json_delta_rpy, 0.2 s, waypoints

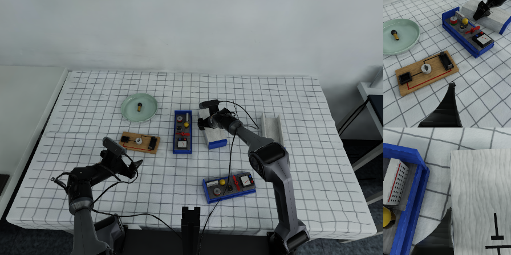R 497 -46 28, 48 14 -86, 28 -96 0, 82. L 234 247 168, 66 -42 -62, -54 -84 -1, 69. Camera -133 21 928, 55 2 -83, 5 -100 1

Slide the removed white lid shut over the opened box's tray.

{"right": {"grip": 0.72}, "left": {"position": {"x": 0.1, "y": 0.1, "z": 0.1}, "grip": 0.70}}
